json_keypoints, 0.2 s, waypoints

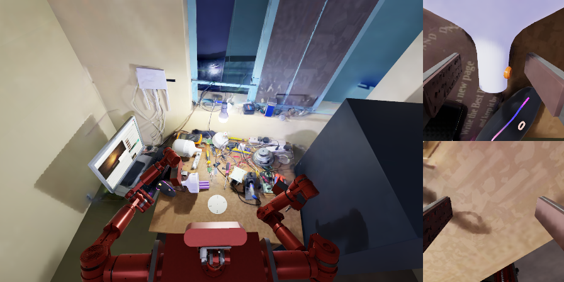R 315 -415 106, -2 -1 -100, -72 -69 2, 79. L 479 171 65, -9 -17 -98, -100 -1 9, 60. Camera -69 28 1128, 65 -4 -76, -2 -100 3
{"right": {"points": [316.5, -414.2, 225.5, 350.2, -380.7, 104.8, 278.8, -449.1, 106.3]}, "left": {"points": [489.5, 191.1, 183.0, 439.4, 170.5, 68.8, 518.6, 171.2, 61.6]}}

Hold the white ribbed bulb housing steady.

{"right": {"points": [316.8, -414.2, 225.7, 349.5, -381.6, 104.9, 280.0, -448.3, 106.5]}, "left": {"points": [489.5, 191.1, 182.9, 460.2, 170.7, 66.8, 497.7, 171.0, 63.4]}}
